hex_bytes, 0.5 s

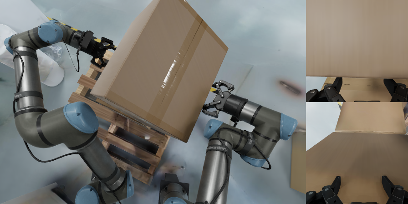R 171 688 195, -71 48 51, -52 13 -85, 88. L -233 770 402, 85 42 -32, -38 6 -92, 88. Camera 1326, -5 97 22, 100 6 0

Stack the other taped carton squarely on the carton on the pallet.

77D8088AD8008008000007C87F872E8087F77F8000
